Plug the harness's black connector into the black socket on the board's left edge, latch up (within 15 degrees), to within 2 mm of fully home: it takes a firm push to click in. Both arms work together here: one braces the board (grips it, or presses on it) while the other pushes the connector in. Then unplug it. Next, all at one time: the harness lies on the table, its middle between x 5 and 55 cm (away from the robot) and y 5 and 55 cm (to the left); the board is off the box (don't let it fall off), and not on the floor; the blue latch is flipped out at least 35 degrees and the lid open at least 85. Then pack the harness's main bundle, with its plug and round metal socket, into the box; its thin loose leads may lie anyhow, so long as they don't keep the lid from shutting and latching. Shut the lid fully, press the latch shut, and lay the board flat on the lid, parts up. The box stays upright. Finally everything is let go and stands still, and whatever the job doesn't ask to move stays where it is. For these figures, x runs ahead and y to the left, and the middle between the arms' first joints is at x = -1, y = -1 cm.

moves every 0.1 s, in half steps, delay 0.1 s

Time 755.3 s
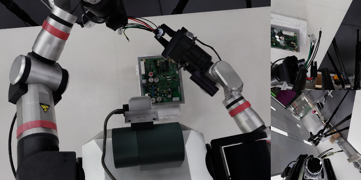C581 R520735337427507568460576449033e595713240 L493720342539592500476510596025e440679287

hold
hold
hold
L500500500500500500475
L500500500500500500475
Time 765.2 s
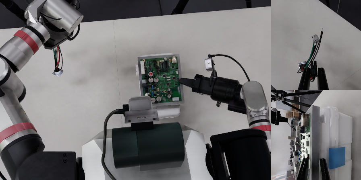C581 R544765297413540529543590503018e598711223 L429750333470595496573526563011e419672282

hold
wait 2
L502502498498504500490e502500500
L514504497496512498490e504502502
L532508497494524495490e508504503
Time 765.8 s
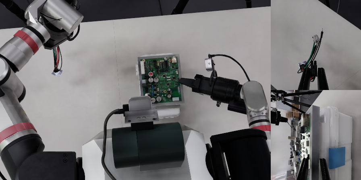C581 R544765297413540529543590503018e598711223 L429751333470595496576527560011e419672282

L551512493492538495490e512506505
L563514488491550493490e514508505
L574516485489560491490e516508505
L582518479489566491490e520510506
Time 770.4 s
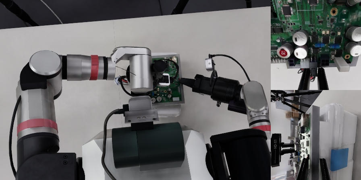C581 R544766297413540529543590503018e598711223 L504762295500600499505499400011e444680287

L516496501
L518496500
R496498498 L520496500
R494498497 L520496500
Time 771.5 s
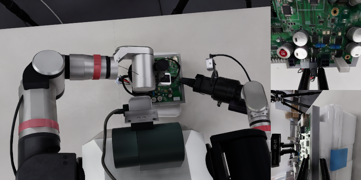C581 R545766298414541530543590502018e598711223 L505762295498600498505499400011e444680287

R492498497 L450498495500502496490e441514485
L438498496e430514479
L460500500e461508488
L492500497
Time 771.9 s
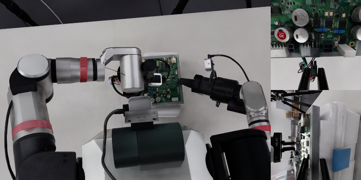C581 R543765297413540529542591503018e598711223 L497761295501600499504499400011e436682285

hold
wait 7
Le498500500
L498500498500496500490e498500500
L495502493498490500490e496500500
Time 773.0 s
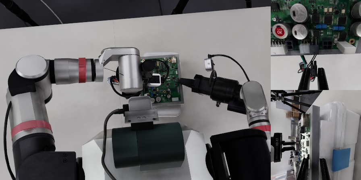C581 R543765297413540529543590503018e598711223 L497761294500600499505499400011e435682284

L491506491496486502490e494500499
L489508487494480501490e494500499
L487510487494474501490e492500497
L483510484492470503490e490500497
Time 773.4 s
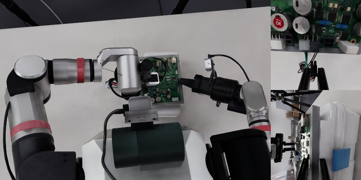C581 R543765297413540529543590503018e598711223 L494762293500600496519496402011e434682284

L482512480490468503490e490498497
L478512480489464505490e488498497
L476512478489460505490e486498497
L476514476489456507490e486498497
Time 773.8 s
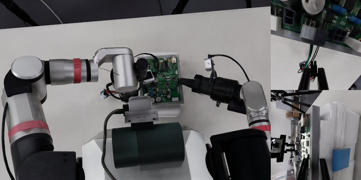C581 R543765297413540529543590503018e598711223 L490765289499599489544490411011e432682283

L474514474487454509490e486498495
L475512472487450509490e484498495
L473512471487446511490e482498494
L473512469485446511490e482498494
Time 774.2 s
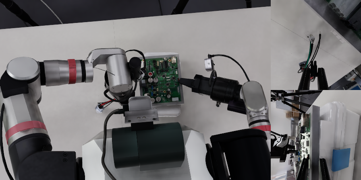C581 R543765297413540529543590503018e598711223 L485767283498598479573487433011e428681282

L473512469485444513490e482498494
L471510469486440517490e482498494
L473510469486440519490e483498492
L473508467484440519490e481496492
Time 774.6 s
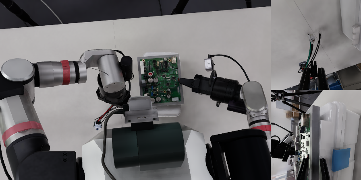C581 R543765297413540529543590503018e598711223 L479769277499595469595492471011e425681281

L473508467484436519490e479496492
L473508469484436521490e479496492
L475506470484436523490e481496492
L475506470484436525490e481496492
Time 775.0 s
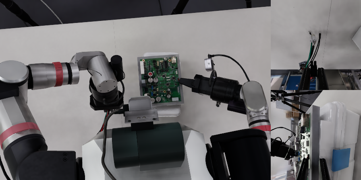C581 R543765297413540529543590503018e598711223 L474770271502591459598506518011e421680280

L475504470483436527490e481496490
L476504472483436529490e481496490
L478504474483436529490e481496490
L478502474483438529490e481494490
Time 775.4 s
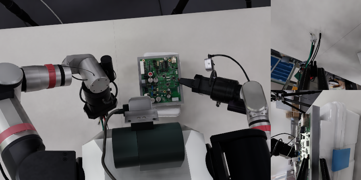C581 R543765297413540529543590503018e598711223 L470771265506586450576528558011e417679278

L478502476483438529490e481494490
L480502476483440531490e483494490
L480502478483442531490e483494490
L482500480483444529490e483494490
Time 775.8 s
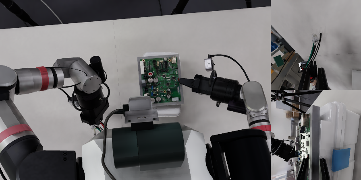C581 R543765297413540529543590503018e598711223 L466771260511582444537549579011e413678276

L482500482483444529490e483494490
L484500482483448529490e485496491
L486502483483450529490e487496491
L487502485483452527490e489496493
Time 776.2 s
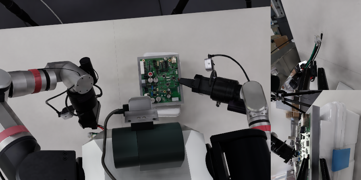C581 R543765297413540529543590503018e598711223 L463771257517578440494562578011e410677274

L487500487486456525490e489496493
L487500489486460525490e489496493
L489500489486464523490e491496493
L489500491488466521490e491496493
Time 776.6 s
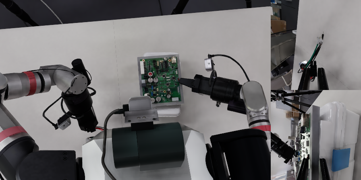C581 R543765297413540529543590503018e598711223 L461771255521575438465565567011e408676273

L491500491488470517490e491496493
L493500491491474515490e493498493
L494500495493478513490e494498495
L494500495493482509490e496498498
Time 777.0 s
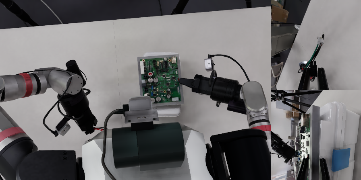C581 R543765297413540529543590503018e598711223 L459771253525574437443564552011e406675271

L496500496493486507490e498500498
L496500498497492506490e498500498
Le500500500
hold
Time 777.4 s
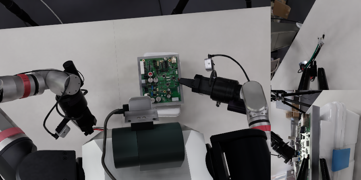C581 R543765297413540529543590503018e598711223 L459771253526573437438563547011e406675271

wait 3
L502502500e502502500
L502508502503502492490e500508496
L504518502505504484490e499514492
L504526502508506479490e497520486
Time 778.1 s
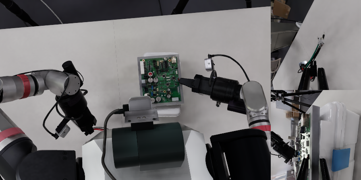C581 R543765297413540529543590503018e598711223 L459772253529573438442565549011e405676270

L502532502510508475490e496524482
L500536504514508475490e494526477
L496538504516508475490e492526475
L494538501516508475490e494526475
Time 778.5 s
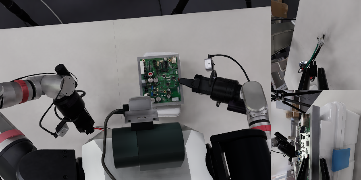C581 R543765297413540529543590503018e598711223 L459779254539573443459569560011e404681266

L490540501518506478490e494524475
L488536501518506482490e494522477
L488532499515506485490e496518480
L490524499511504489490e497514484
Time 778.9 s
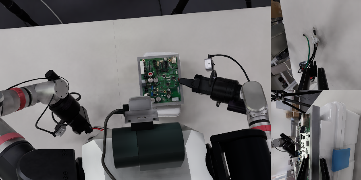C581 R543765297413540529543590503018e598711223 L457785254546573450471566570011e403684262

L494514499507502495490e499510490
L498506500e498504496
hold
hold
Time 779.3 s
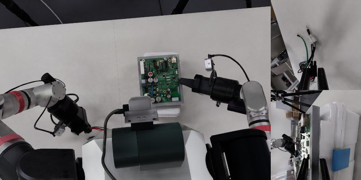C581 R543765297413540529543590503018e598711223 L455788255548574452475564573011e403686260

hold
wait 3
L500500500500500500516
L500500500500500500516
L500500500500500500514
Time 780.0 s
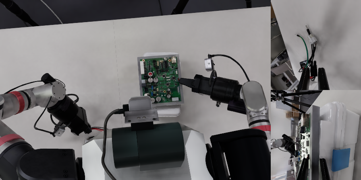C581 R543765297413540529543590503018e598711223 L455788254548574452475564573024e403686260

hold
hold
hold
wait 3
L489470511
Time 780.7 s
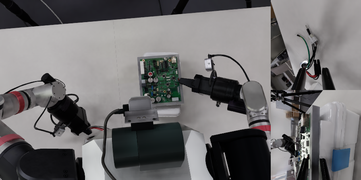C581 R543765297413540529543590503018e598711223 L455788254548574452475564573026e402684260

L478438522
L473422532
L475420528
L486452517
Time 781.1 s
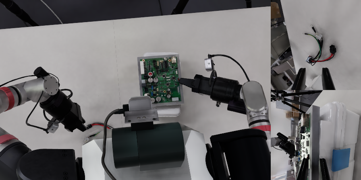C581 R543765297413540529543590503018e598711223 L450774259548574452475564573026e398677260

L497486508
hold
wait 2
R498484500499500486490
R496466500500500474490
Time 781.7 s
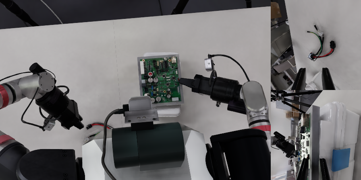C581 R543764298415544529546589502018e599710222 L450772260548574452475564573026e396674260

R492476497502498482490
R490492497
R490500497
R490500499
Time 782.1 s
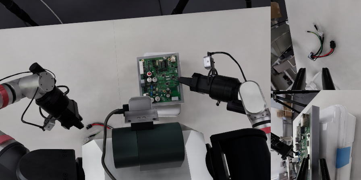C581 R543761297418550529553585502018e602708220 L450772260548574452475564573026e396674260

R490500499
R490500499
R490500499
R488498499
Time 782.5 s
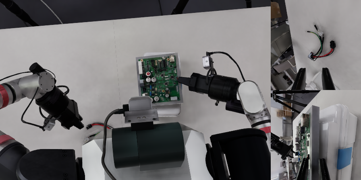C581 R542761298418550529553585502018e602708221 L450772260548574452475564573026e396674260

R488498499
R488500499
R490500499
R490498499500500498490
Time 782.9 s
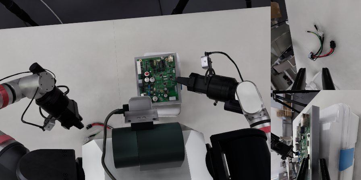C581 R540761298418550529553585502017e602708221 L450772260548574452475564573026e396674260

R490498499
R490500497
R494500497
R494500497
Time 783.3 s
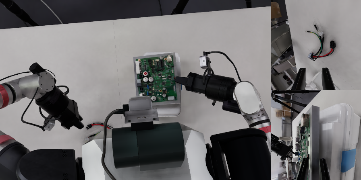C581 R539761298419551529554584502017e601708221 L450772260548574452475564573026e396674260

R496500498
R496500498
R496500498
R496500498
R496500498
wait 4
L505512511502492496500e501516492
L513540535505472486500e503550470
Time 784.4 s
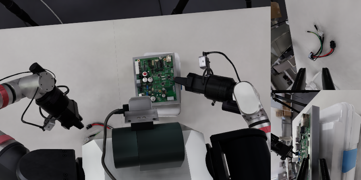C581 R539761297419551529554584503017e601708221 L451773261549573453474564573026e396676258

L508562549506454482500e507576450
L495554536503456488500e506562452
L493526513500478496500e502528474
L498506504
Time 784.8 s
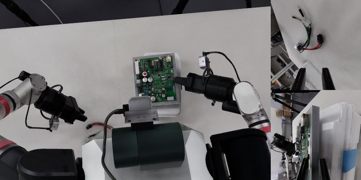C581 R539761297419551529554584503017e601708221 L451782268565569470462565566026e397685252

hold
hold
hold
L518500500498496496500e504510496
L566496502490482481500e519536490
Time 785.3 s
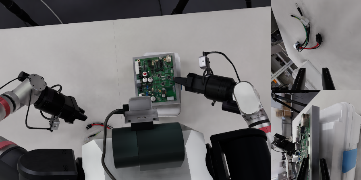C581 R539761297419551529554584503017e601708221 L452782268566569470462565566026e399689251

L624486509477464462500e538568479
L659470519467448445500e558590463
L664454533460434434500e573598445
L638444549454426430500e583594431
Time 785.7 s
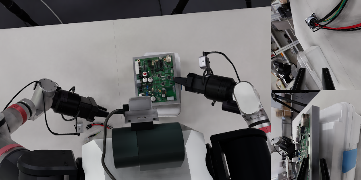C581 R539761297419551529554584503017e601708221 L478777271590540483470586542026e407700246

L597444559454422430500e587580426
L551456561460426436500e583562427
L516476546468440451500e568542438
L499490530478460472500e542522460
